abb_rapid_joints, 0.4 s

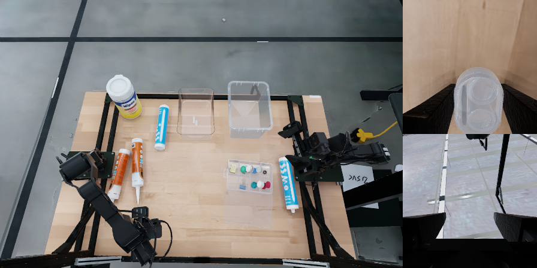R joints 6 0 1 31 1 5, -13 -258 326, -5 85 53, -99 -13 10, 80. L joints -50 117 75 -49 -1 -57, -279 238 15, 0 0 -100, -99 -11 0, 40. Camera -289 9 1040, 40 0 -92, 1 -100 0
T_ROB_R: MoveAbsJ [5.9,0.0,1.2,30.9,1.2,5.3], vmax, fine, tool0;
T_ROB_R: g_MoveTo 79.8;
T_ROB_L: MoveAbsJ [-49.8,116.9,74.7,-48.7,-1.4,-57.5], vmax, fine, tool0;
T_ROB_L: g_MoveTo 39.8;

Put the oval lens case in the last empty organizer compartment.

T_ROB_L: MoveAbsJ [-49.2,112.7,76.1,-52.1,-4.0,-56.3], vmax, fine, tool0;
T_ROB_L: g_MoveTo 0.2;
